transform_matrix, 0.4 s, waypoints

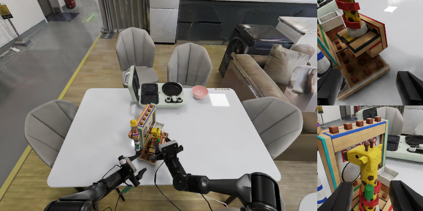R 313 38 207, 92 33 -21, 34 -94 -1, 39. L 252 148 104, 64 -65 -40, -77 -59 -26, 60. Camera -74 79 875, 69 -4 -73, -3 -100 2
right matrix: 0.204 0.335 0.920 0.313 0.062 -0.942 0.330 0.038 0.977 -0.010 -0.212 0.207; gripper: 0.039
left matrix: 0.069 -0.766 0.639 0.252 -0.473 -0.589 -0.655 0.148 0.878 -0.257 -0.403 0.104; gripper: 0.060

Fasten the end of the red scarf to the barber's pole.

right matrix: 0.248 0.480 0.842 0.321 -0.014 -0.867 0.499 0.005 0.969 -0.136 -0.208 0.252
left matrix: 0.204 -0.734 0.648 0.256 -0.538 -0.637 -0.552 0.144 0.818 -0.236 -0.525 0.111; gripper: 0.038
